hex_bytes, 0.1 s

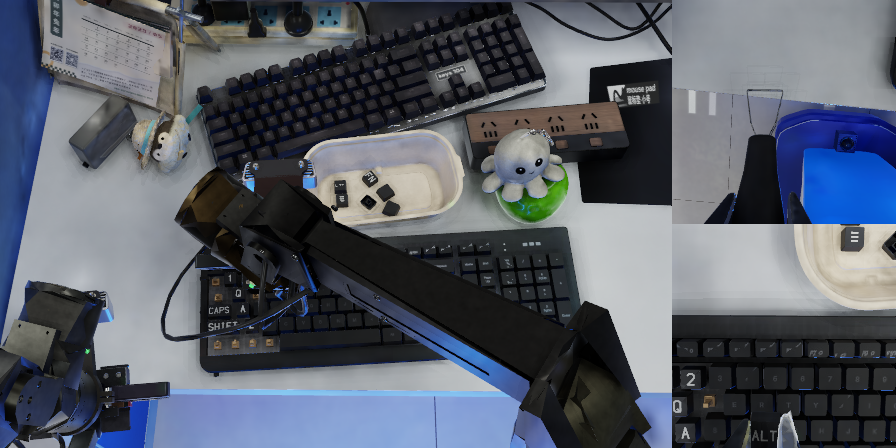R -73 793 332, -1 94 35, 100 -1 4, 14. L -262 792 182, -2 98 18, 100 1 8, 24. Camera 878, -3 90 43, 100 3 0

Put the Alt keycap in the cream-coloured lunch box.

8A4859833800800800E2C800800800800800800FFF
